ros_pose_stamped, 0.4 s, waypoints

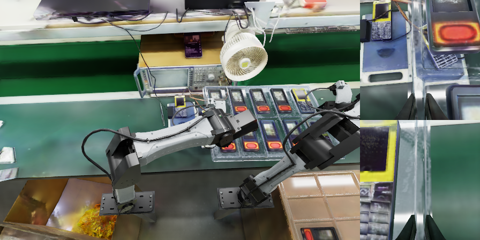R 286 -546 178, 60 8 -80, 1 -100 -9, 10. L 225 -102 202, 64 1 -77, -2 -100 -2, 10. Camera -129 16 842, 51 -1 -86, -4 -100 -2
right_pose: {position: {x: 0.2856, y: -0.5457, z: 0.1785}, orientation: {x: -0.947, y: 0.011, z: -0.317, w: 0.046}}
right_gripper: {position: 0.0104}
left_pose: {position: {x: 0.2252, y: -0.1015, z: 0.2022}, orientation: {x: -0.940, y: 0.014, z: -0.340, w: 0.008}}
left_gripper: {position: 0.0105}

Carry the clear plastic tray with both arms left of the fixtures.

right_pose: {position: {x: 0.2937, y: -0.4901, z: 0.2123}, orientation: {x: -0.936, y: 0.005, z: -0.352, w: 0.011}}
right_gripper: {position: 0.0000}
left_pose: {position: {x: 0.2354, y: -0.0427, z: 0.2116}, orientation: {x: -0.935, y: 0.008, z: -0.355, w: 0.000}}
left_gripper: {position: 0.0000}
